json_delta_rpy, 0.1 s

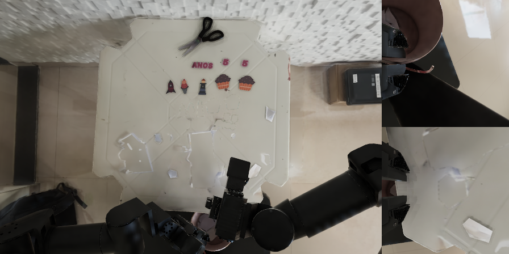R 146 -54 38, -10 2 -99, -23 -97 1, 23. L 2 6 -35, -50 -49 -72, -81 54 20, 10. Camera 315 -4 895, 7 6 -100, 2 -100 -5

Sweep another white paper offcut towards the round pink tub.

{"right": {"position": {"x": 11.4, "y": -6.7, "z": 0.0}, "rotation": {"roll": 0.1, "pitch": -0.4, "yaw": -0.4}, "grip": 0.29}, "left": {"grip": 0.00}}
